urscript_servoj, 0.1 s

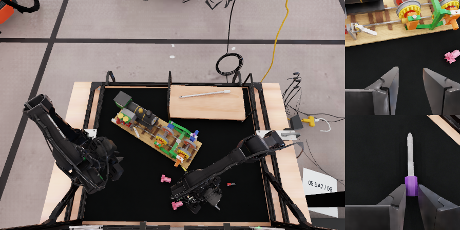R joints 27 134 102 -71 -29 -115, -254 -147 35, -34 -39 -85, -76 65 0, 12. L joints -48 77 69 -77 -37 -93, -104 231 216, 35 -50 -79, -72 -69 11, 24. Camera -297 6 1043, 41 1 -91, 1 -100 -1
servoj([0.4761, 2.3440, 1.7733, -1.2322, -0.5101, -2.0158]) # right
rq_move(216) # right
servoj([-0.8456, 1.3497, 1.1977, -1.3429, -0.6449, -1.6167]) # left
rq_move(178) # left

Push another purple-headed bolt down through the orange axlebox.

servoj([0.4758, 2.3262, 1.8066, -1.2844, -0.5099, -2.0170]) # right
rq_move(249) # right
rq_move(183) # left
